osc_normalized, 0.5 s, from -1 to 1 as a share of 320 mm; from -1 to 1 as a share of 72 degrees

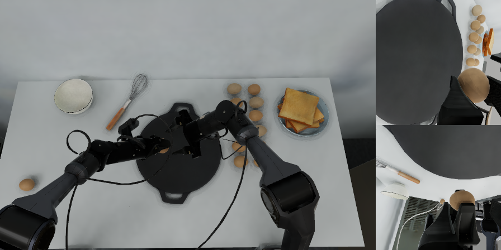R 346 2 136, -10 72 -69, -95 -27 -14, 63. L 339 40 115, 30 -70 -65, 9 -66 74, 41. Camera 67 -48 985, 36 1 -93, -2 -100 -1

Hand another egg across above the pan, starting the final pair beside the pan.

[0.000, 0.000, -0.004, 0.000, 0.000, 0.000, -0.28, 0.000, -0.001, -0.006, 0.001, 0.004, 0.002, 0.28]
